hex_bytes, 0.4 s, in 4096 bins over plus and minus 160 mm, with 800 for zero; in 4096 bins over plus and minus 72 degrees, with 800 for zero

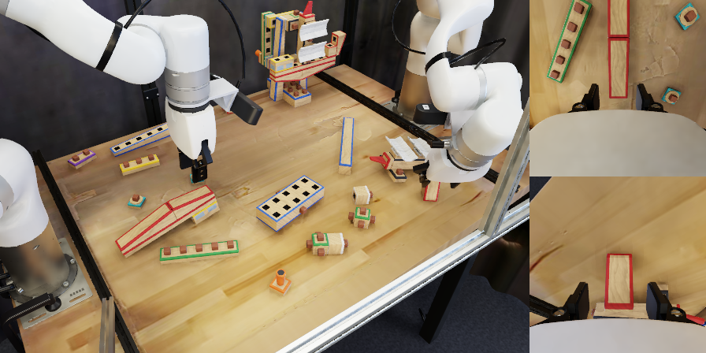R 394 633 748, 3 87 49, -100 1 4, 57. L -144 559 694, -5 100 -2, -58 -1 81, 45. Camera 700, 0 64 77, 100 0 0

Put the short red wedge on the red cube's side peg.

8038018D58007FB80064A8008008008008008007B9
